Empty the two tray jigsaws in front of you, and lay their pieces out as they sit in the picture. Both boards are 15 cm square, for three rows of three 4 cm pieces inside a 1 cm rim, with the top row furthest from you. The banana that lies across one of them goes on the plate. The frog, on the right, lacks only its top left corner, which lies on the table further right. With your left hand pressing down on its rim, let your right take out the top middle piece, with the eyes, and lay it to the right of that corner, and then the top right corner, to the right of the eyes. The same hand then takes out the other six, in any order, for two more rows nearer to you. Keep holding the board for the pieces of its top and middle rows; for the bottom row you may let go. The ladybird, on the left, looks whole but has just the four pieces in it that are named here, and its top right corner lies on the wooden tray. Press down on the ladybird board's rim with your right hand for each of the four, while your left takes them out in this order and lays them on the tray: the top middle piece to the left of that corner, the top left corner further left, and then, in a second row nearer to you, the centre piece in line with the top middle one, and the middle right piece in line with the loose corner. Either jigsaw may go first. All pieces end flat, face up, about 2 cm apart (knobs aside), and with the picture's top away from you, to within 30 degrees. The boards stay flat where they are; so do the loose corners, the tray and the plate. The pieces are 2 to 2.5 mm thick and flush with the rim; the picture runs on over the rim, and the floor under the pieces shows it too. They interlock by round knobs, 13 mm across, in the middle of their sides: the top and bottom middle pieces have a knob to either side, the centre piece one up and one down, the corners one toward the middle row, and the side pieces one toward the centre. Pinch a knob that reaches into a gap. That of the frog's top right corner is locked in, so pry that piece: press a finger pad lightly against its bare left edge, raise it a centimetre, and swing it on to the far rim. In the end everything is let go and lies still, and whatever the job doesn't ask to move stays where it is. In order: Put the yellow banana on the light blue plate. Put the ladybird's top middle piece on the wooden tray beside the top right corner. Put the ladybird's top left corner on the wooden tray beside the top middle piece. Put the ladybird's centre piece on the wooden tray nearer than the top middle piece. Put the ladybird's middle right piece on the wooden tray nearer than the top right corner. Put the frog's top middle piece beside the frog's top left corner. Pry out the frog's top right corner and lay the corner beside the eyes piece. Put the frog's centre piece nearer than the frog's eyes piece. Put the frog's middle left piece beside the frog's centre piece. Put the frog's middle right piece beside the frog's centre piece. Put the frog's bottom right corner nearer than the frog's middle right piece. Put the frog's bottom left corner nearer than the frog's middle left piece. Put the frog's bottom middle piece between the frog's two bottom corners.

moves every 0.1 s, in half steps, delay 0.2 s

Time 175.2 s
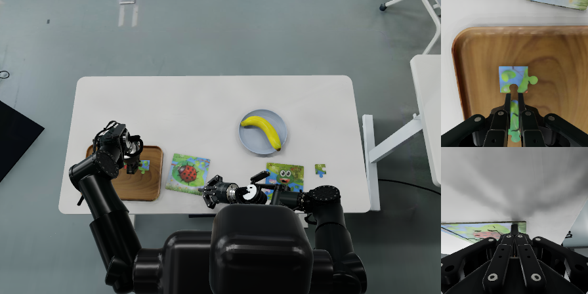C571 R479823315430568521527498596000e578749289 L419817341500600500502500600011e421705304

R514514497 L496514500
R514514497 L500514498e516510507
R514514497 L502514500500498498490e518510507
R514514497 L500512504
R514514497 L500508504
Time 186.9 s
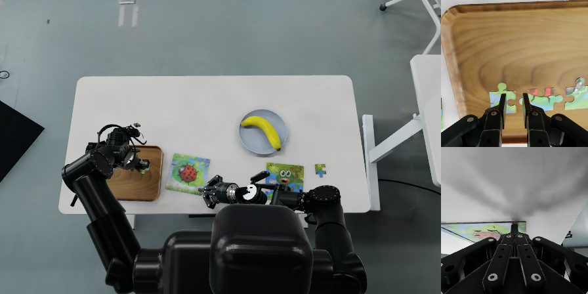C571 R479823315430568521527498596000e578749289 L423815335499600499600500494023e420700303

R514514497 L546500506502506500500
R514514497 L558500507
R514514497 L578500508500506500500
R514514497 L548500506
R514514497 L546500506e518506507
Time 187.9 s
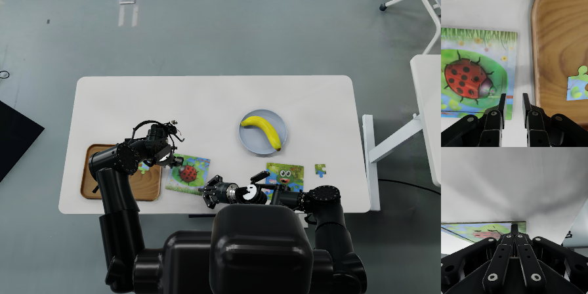C571 R479823315430568521527498596000e578749289 L452815338500600499599499488023e436701308

R514514497 L575500508502506500500
R514514497 L546500506
R514514497 L534514504500504500500
R514514497 L526524505500504500500
R514514497 L528528499e510538500
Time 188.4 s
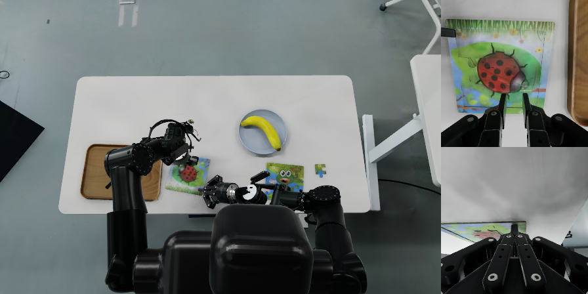C571 R479823315430568521527498596000e578749289 L464815340500600500599500485023e443704309

R514514497 L522524499500504500500e506534498
R514514497 L516520499
R514514497 L508518498
R514514497 L502516498
R514514497 L498516498
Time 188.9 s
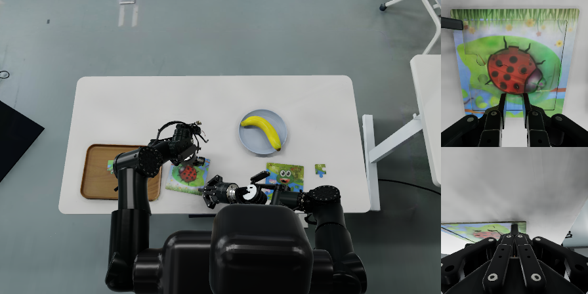C571 R479823315430568521527498596000e578749289 L470821340500600500598500483023e446711309

R514514497 L498516500
R514514497 L498518500
R514514497 L498516498e494522496
R514514497 L496508498e490516496
R514514497 L496504498
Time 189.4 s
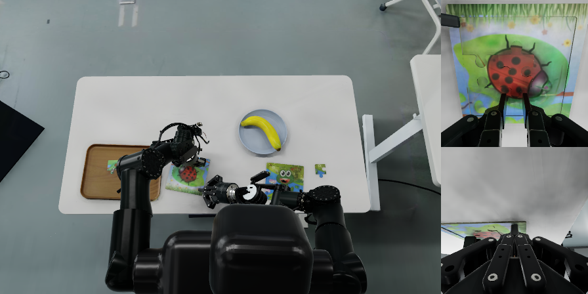C571 R479823315430568521527498596000e578749289 L470824340500600500598500482023e447713309

R514514497 L494502500
R514514497
R514514497
R514514497
R514514497
R514514497
R514514497 L498500500500502502477
R514514497 L498500500500502502477
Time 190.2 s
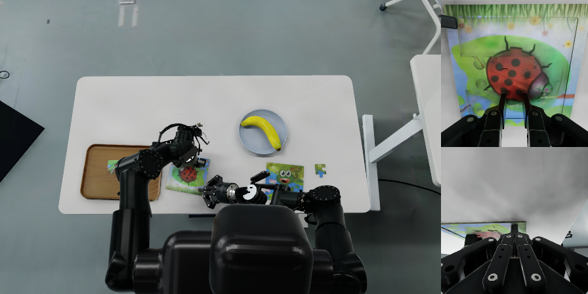C571 R479823315430568521527498596000e578749289 L470824340500600500598500482023e446715309

R514514497 L502496498500500500488
R514514497 L502494498500500500490
R514514497 L502488500500500500490
R514514497 L502482504500500500490
R514514497 L496464504500498498490
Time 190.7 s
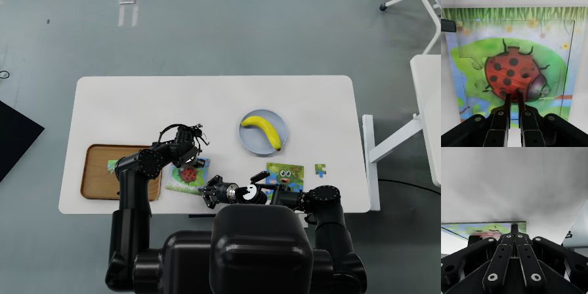C571 R479823315430568521527498596000e578749289 L469823340499600499598501482011e444712309

R514514497 L490448502
R514514497 L462458504502494500490
R514514497 L440476501502494500490
R514514497 L434486497500494500490
R514514497 L434490497500494500490
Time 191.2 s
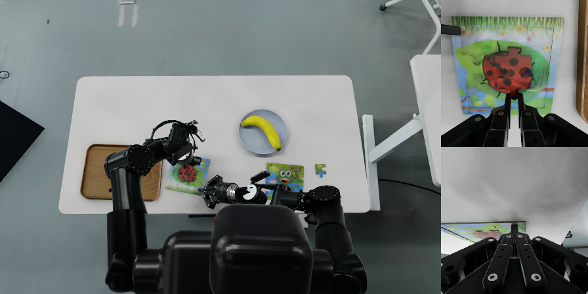C571 R479823315430568521527498596000e578749289 L462816339499600499599501484011e439706309

R514516497 L432494497502494500490
R514514497 L428498498502494500490
R514514497 L428498496500494500490
R514514497 L426500494498494500490
R514514497 L429500491498494498490
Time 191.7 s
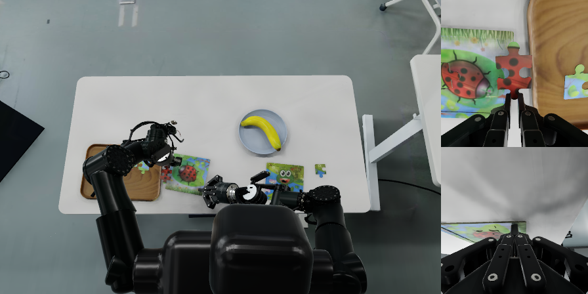C571 R479823315430568521527498596000e578749289 L443815338499600500599501489011e426703306

R514514497 L428498494500492500490
R514514497 L426498494500492500490
R514514497 L428500494
R514514497 L426500494500494500490
R514514497 L426498494500492500490
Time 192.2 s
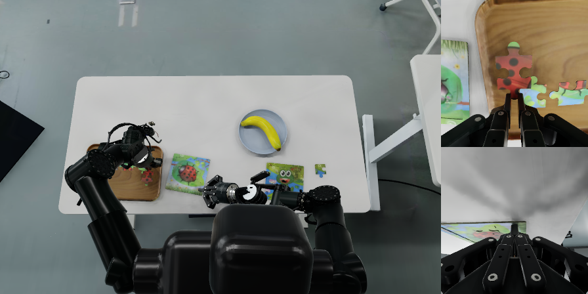C571 R479823315430568521527498596000e578749289 L426815336500600499600500493011e417702302

R514514497 L432498493500494500490
R514514497 L456500496
R514514497 L468508498500496500490
R514514497 L472514497
R514514497 L470516495500496502490
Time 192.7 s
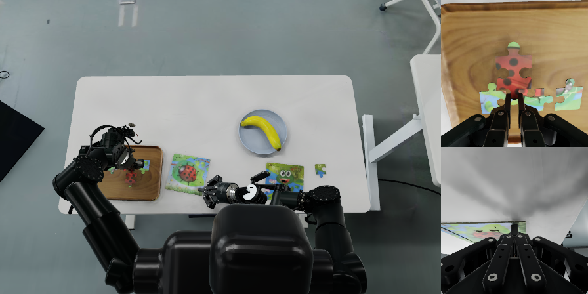C571 R479823315430568521527498596000e578749289 L413816335500600500600500496011e412704299

R514514497 L476514495500496500490
R514514497 L482510499
R514514497 L488510499500498500490
R514514497 L496514500
R514514497 L502516500
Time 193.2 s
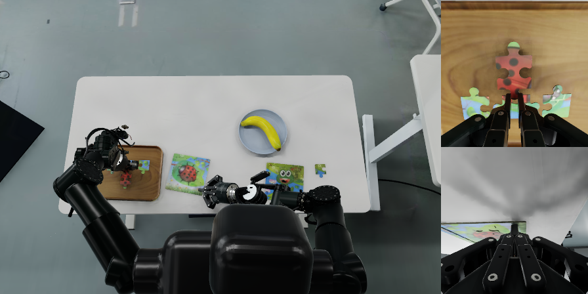C571 R479823315430568521527498596000e578749289 L408818335499600500600501499011e412707298

R514514497 L504516502
R514514497 L504514502500498500490
R514514497 L504508504
R514514497 L504502504
R514514497 L504500504
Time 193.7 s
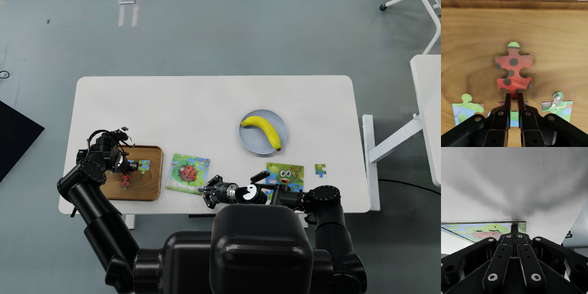C571 R479823315430568521527498596000e578749289 L408822334499600499600501499011e412710299

R514514497 L506500502
R514514497 L506500502
R514514497 L506498504
R514514497 L504498504
R514514497
R514514497
